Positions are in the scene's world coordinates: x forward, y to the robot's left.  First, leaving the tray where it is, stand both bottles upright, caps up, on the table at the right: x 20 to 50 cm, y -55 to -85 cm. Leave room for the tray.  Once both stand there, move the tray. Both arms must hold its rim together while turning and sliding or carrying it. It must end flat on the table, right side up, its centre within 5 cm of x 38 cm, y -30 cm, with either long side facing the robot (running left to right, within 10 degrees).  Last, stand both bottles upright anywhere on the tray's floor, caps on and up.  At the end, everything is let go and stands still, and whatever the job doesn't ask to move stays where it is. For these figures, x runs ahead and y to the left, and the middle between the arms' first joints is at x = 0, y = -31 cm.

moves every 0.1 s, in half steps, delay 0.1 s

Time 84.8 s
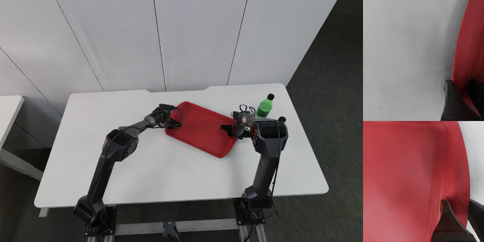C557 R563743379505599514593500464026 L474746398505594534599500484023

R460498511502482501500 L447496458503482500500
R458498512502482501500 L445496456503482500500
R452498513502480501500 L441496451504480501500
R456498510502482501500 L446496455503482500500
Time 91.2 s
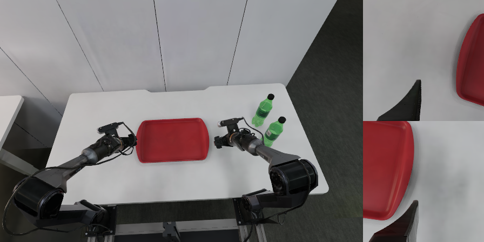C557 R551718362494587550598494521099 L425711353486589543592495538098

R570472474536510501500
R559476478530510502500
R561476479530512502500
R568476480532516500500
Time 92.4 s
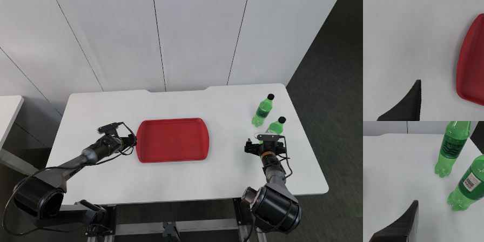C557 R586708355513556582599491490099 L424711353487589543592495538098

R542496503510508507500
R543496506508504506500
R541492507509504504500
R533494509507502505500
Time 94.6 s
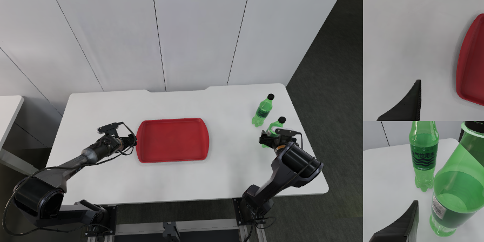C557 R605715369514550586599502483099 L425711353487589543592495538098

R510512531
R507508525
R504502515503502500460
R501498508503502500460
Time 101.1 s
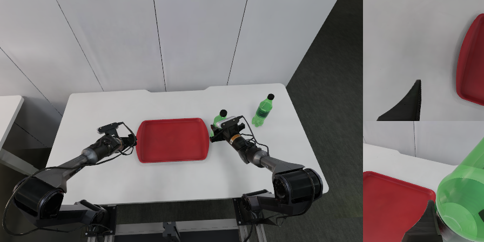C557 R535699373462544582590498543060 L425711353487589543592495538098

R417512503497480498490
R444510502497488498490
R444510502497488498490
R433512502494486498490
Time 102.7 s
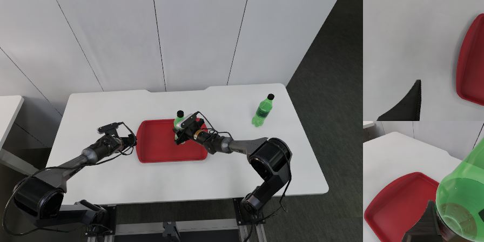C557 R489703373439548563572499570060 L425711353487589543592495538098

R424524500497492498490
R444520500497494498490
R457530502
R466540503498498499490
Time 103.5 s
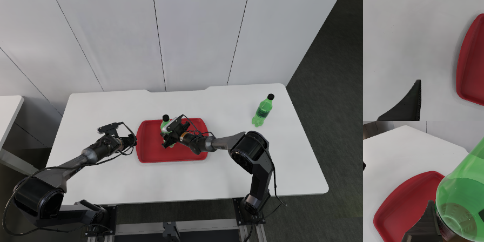C557 R475711372436551558567500574060 L425711353487589543592495538098

R493520503
R495522504
R498524503
R499526502
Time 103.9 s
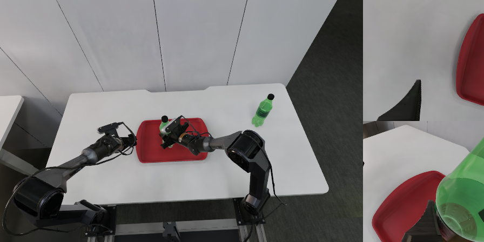C557 R474713373436550558567500574060 L425711353487589543592495538098

R499524502
R500520500
R501516498
R501512498
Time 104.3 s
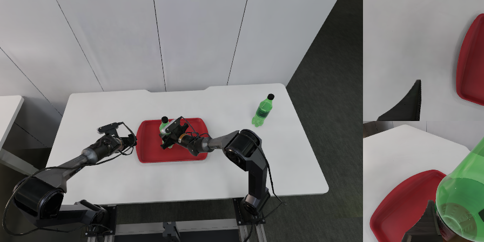C557 R473715373436550559568501573060 L425711353487589543592495538098

R501512498
R502514497
R502512497
R502512497
R502514497
R502514497
R501512498
R502512497
R502514497
R502514497
R501518498
R501524498
R502522497
R502518497
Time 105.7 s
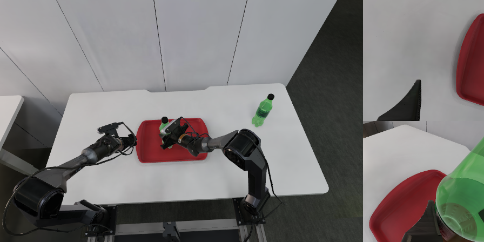C557 R473716373436549559568501573060 L425711353487589543592495538098

R502514497500500497529
R502514497500498497529
R502514497500498497523
R502514497
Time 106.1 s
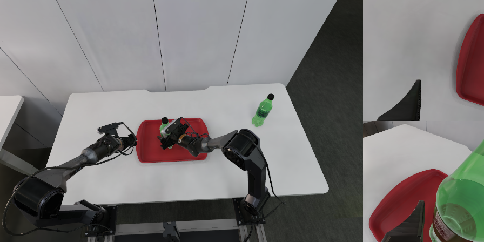C557 R473716373436549559568500574086 L425711353487589543592495538098

R504514498
R504514498
R504514498
R523496482498500499511
R540478464498500499511
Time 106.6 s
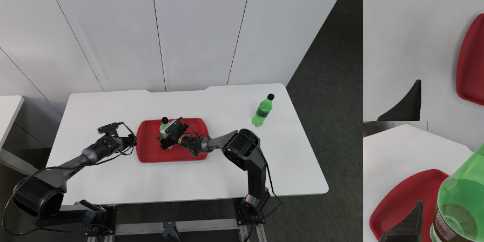C557 R473716373436550558567500574091 L425711353487589543592495538098

R558464455500504500506
R566456458
R561466465501506498500
R570482484501512498500
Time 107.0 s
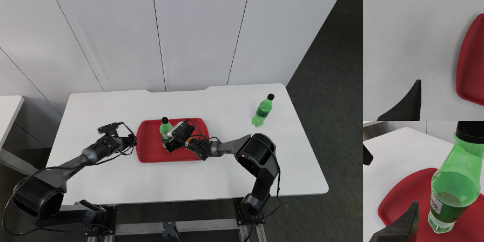C557 R481709366435548559568500574099 L425711353487589543592495538098

R582496499501518498500
R592502509501524498500
R596502516503526500500
R595502521504528501500
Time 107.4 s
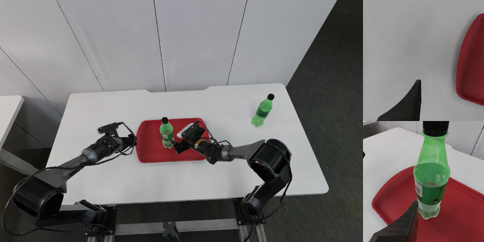C557 R495707365442548566575500566099 L425711353487589543592495538098

R596502524506528502500
R596504524507528500500
R596504524507528500500
R596504524506528502500
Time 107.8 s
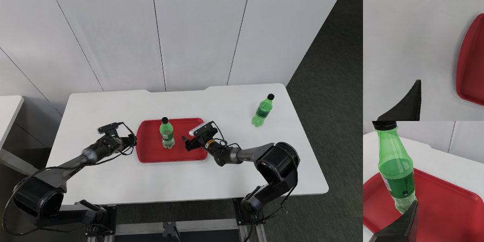C557 R510708369452546575584498555099 L425711353487589543592495538098

R596504524506528502500
R596502524506528502500
R591502520504526501500
R591502520504526501500
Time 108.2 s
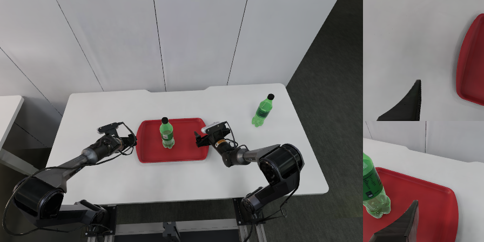C557 R523708373463543582591498542099 L425711353487589543592495538098

R591504517506526502500
R591504517506526502500
R591504517506524502500
R591510517504524501500
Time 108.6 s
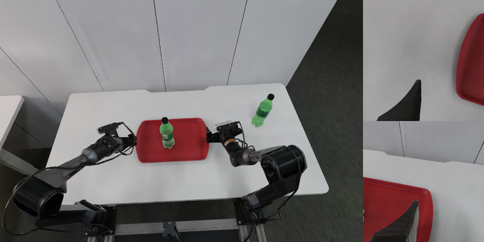C557 R540707377477539589597498526099 L425711353487589543592495538098

R589514516503524500500
R589516516503524500500
R590516515502526501500
R590514515502526501500
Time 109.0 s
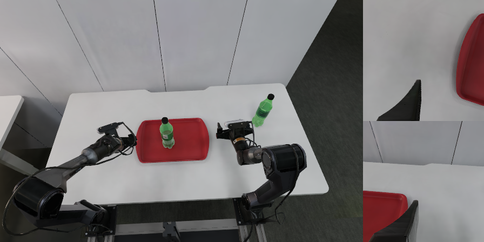C557 R553708380488536593599497513099 L425711353487589543592495538098

R590514515502526501500
R589512516502524501500
R588510521504524501500
R588508521504524501500
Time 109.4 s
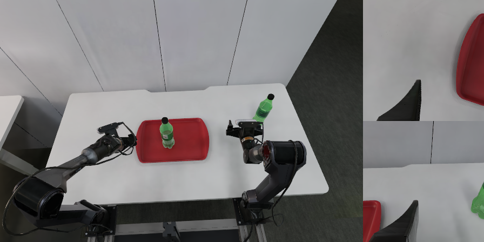C557 R568709383502535594600498498099 L425711353487589543592495538098

R588508521504526501500
R584508520504524501500
R561508514503518502500
R554506511503516502500
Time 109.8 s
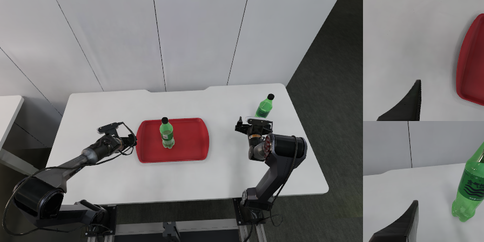C557 R581710387514532594599499485099 L425711353487589543592495538098

R547508509502514501500
R547508509502514501500
R543508506502512501500
R538506505502512501500
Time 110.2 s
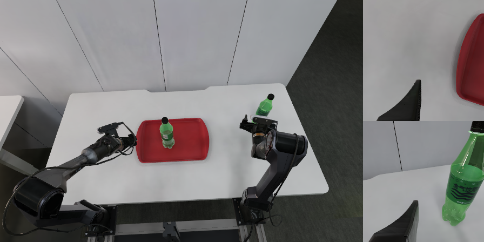C557 R588710388520531593598500479099 L425711353487589543592495538098

R532506503500510500500
R528506502500508500500
R528508502500508500500
R528510502499508502500
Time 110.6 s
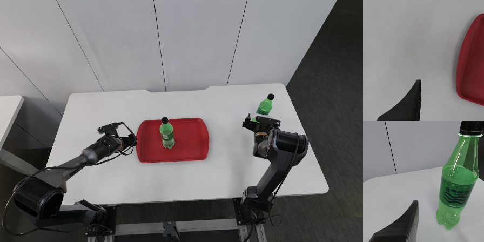C557 R592710389524530593597500475099 L425711353487589543592495538098

R528510502499508502500
R522508501499508502500
R514510498499506502500
R510510497
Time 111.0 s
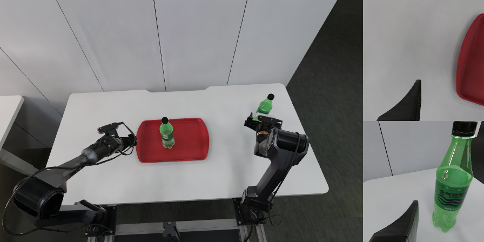C557 R594710390525529592596500474099 L425711353487589543592495538098

R510510497
R510510497
R510510497
R510510497
R510510497
R510508497
R508506499
R508504499
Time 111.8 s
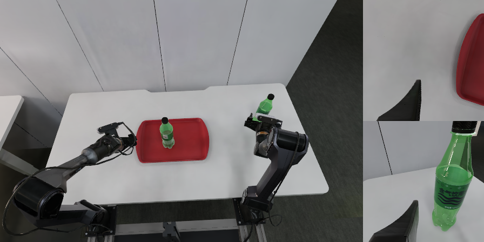C557 R594711390526530592596500473099 L425711353487589543592495538098

R507504497
R507504497
R507504497
R507504497
R507504497
R506504499
R504502498
R503502500
hold
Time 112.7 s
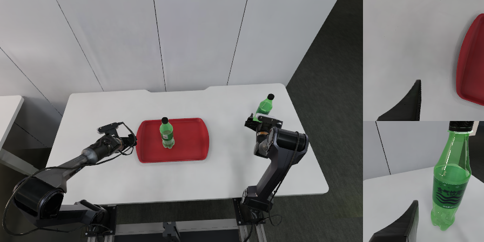C557 R595711390527530592596501472099 L425711353487589543592495538098

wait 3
R513508526
R525516552
R528518557
R523522558
R517524559
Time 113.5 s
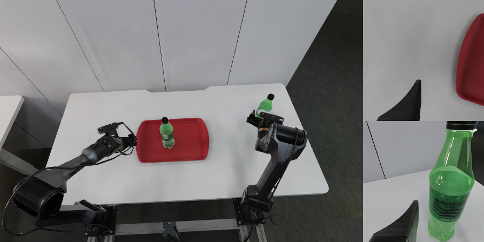C557 R600713397529529591595501470099 L425711353487589543592495538098

R512522552
R507518542
R504514530
R501512523
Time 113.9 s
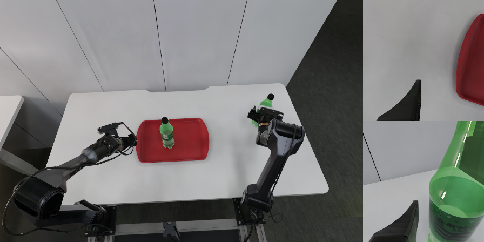C557 R603716405529529591595501470099 L425711353487589543592495538098

R497508515497496500460
R494506508498496499460
R493506503498496499460
R493504503498496499460
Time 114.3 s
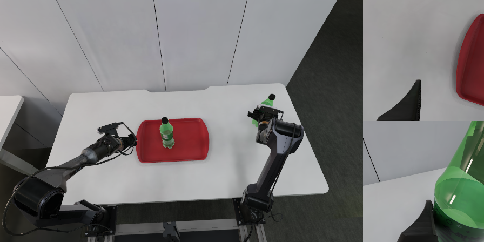C557 R603717407528529591595501470061 L425711353487589543592495538098

R493504503498496499460
R494504501498496499460
R494502501498496499460
R490484500
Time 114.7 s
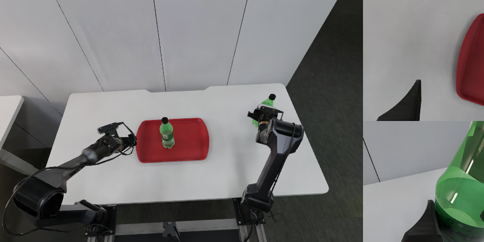C557 R603717408528529591595501470061 L425711353487589543592495538098

R487466501
R483448500
R478428499
R481444499
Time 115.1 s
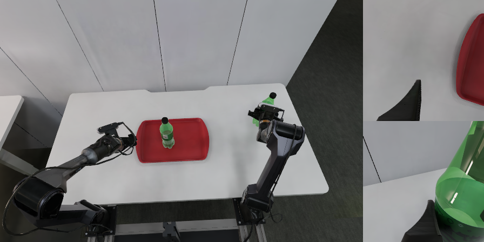C557 R602712407528530591596502470061 L425711353487589543592495538098

R486466500
R490484500
R490488500
R490486500
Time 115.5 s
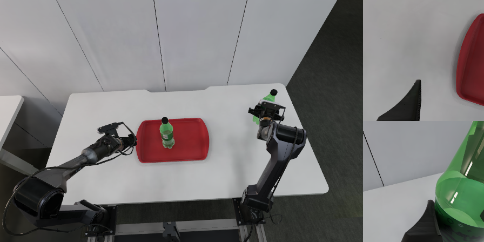C557 R602709407528530591596502470060 L425711353487589543592495538098

R492486501
R492486501
R492486501
R492486501
R492486501
R492488501
R493492500
R496496499
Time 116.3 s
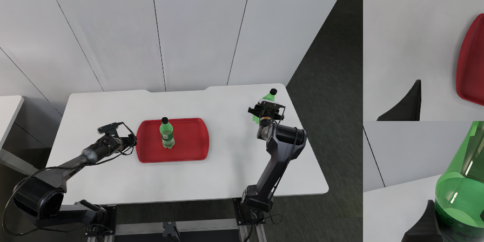C557 R601708407527530592596501471060 L425711353487589543592495538098

hold
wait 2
R469494495500492500490
R438490491500484500490
R418486488500476500490
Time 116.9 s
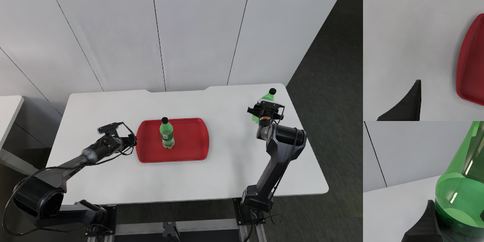C557 R597707407525530592597501474060 L425711353487589543592495538098

R435490491500480500490
R433490492500478500490
R425490491500476500490
R412488489500474500490
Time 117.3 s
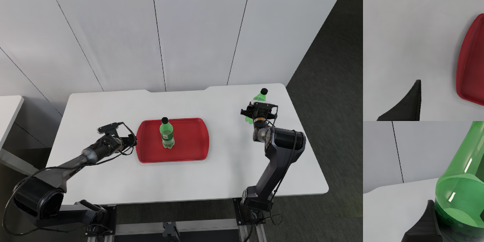C557 R586704405514530595599500486060 L425711353487589543592495538098

R433492492500480500490
R431494490500478500490
R425496489500476500490
R412494487502472501490
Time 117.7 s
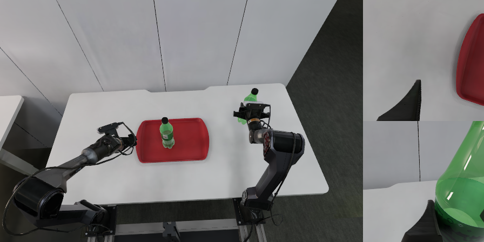C557 R576703404504529596600500496060 L425711353487589543592495538098

R431494490502478501490
R431494490502478501490
R424492490502476501490
R412492489502472501490
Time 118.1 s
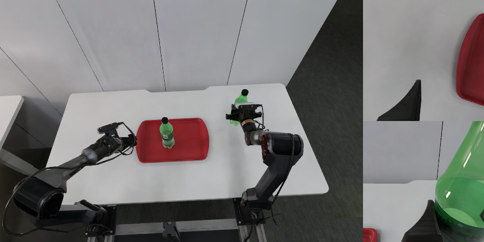C557 R564702402491530595600500509060 L425711353487589543592495538098

R433494492502478501490
R431498490502476501490
R422500489502474501490
R409500487502470501490
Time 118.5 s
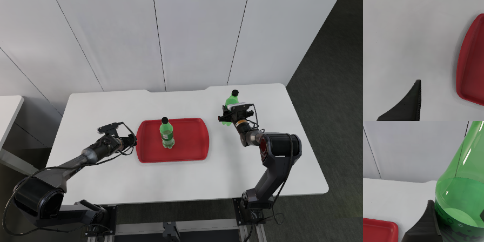C557 R552702400479529593597499522060 L425711353487589543592495538098

R431500490502478501490
R431502490500478503490
R424504490500474503490
R411504491499470502490
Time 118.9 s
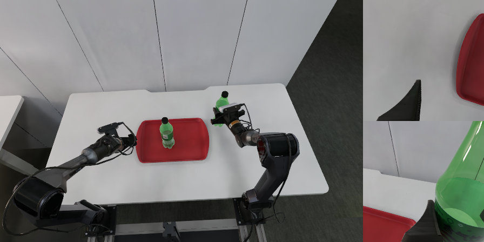C557 R538701398465529589593499537060 L425711353487589543592495538098

R430504495500476500490
R430508495500478500490
R423514495499476502490
R411516494499472502490
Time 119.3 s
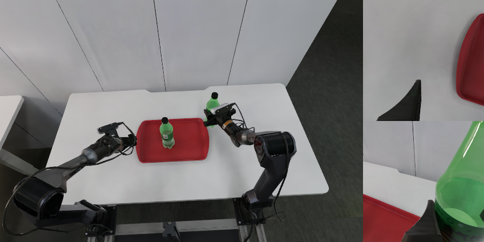C557 R527702396454529584587499549060 L425711353487589543592495538098

R430512495499478502490
R430512495500476500490
R423514495502474501490
R413516492502472501490
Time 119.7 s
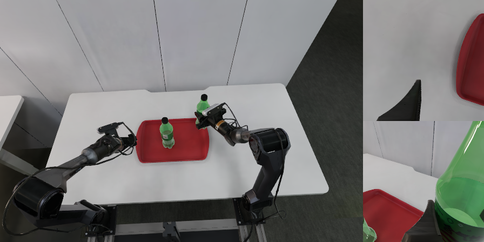C557 R515703395443529577580498560060 L425711353487589543592495538098

R431514493499478502490
R445522495499482502490
R455532498499484502490
R458536497499486502490
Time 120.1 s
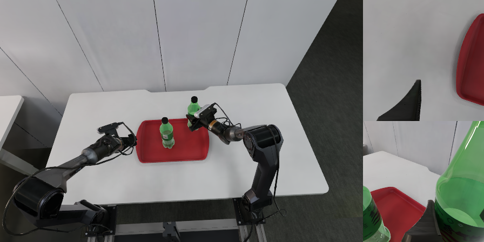C557 R506706394436529571574498568060 L425711353487589543592495538098

R462532498500488503490
R470522498502490501490
R478520499502492501490
R487520501
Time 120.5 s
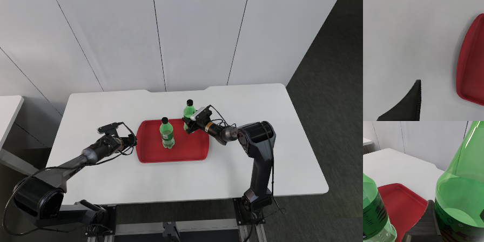C557 R501711393432530567570500571060 L425711353487589543592495538098

R490520500
R492520501
R492520501
R493520503
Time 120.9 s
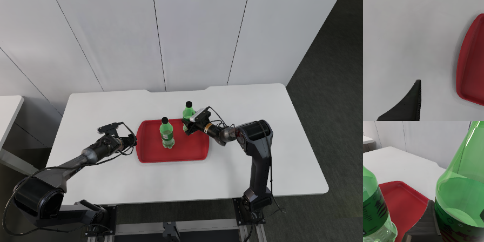C557 R500714393431530566569499572060 L425711353487589543592495538098

R493514503
R495508504
R496502502
R496502502
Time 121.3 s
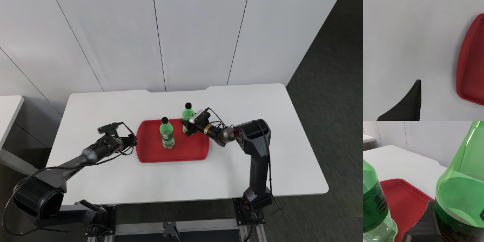C557 R500716393431530566569499573060 L425711353487589543592495538098

R496502502
R496502502
R496502502
R496502502
R496504502
R498502503
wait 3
R499504502
R499506502
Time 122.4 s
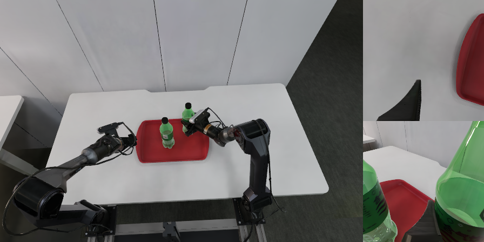C557 R500716393430529566568499573060 L425711353487589543592495538098

R500506500500500500529
R500504500500500500529
R500502500500500500523
R502506501
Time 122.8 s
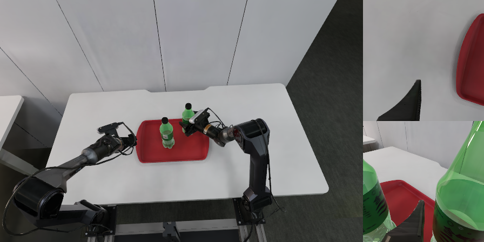C557 R499716393430529565568499573086 L425711353487589543592495538098

R502506501
R501506498
R503508500
R521496481498500499511
R539486462498500499511
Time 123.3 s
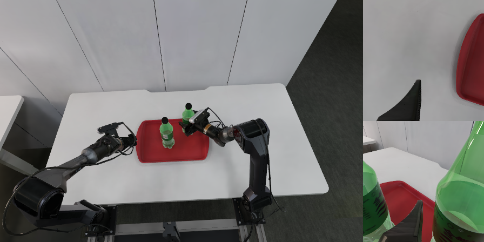C557 R499715393430528566568499573093 L425711353487589543592495538098

R554474448498502499506
R555468446
R548472453
R552462446
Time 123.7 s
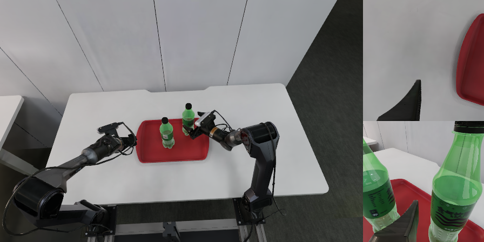C557 R507710386431528566569499573099 L425711353487589543592495538098

R562448436
R546462452
R525488471
R512508486493500495500
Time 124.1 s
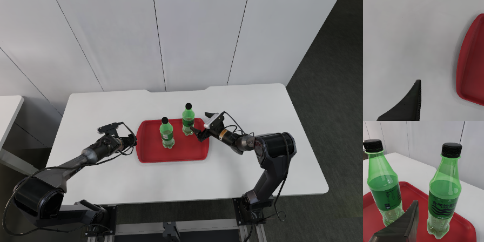C557 R514702379429525566568498573099 L425711353487589543592495538098

R509512491493500495500
R509512494494500498500
R509512494494502498500
R506510495
